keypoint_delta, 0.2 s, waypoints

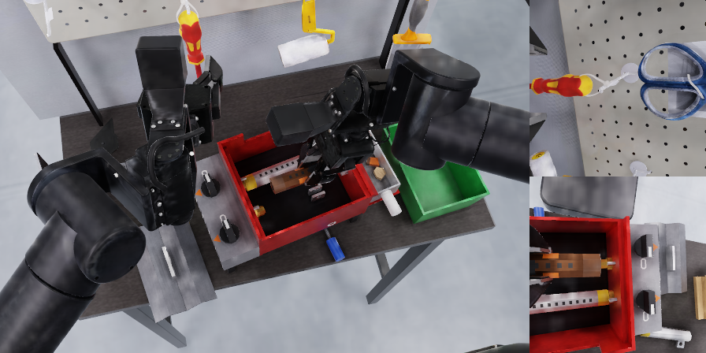R 73 766 334, -34 93 -12, -35 -1 94, 24. L -104 599 407, -1 37 93, 100 0 1, 54. Camera 953, 0 92 39, 100 0 0

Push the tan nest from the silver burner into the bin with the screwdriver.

R521488500487502538508501494 L500511527503499499494499499
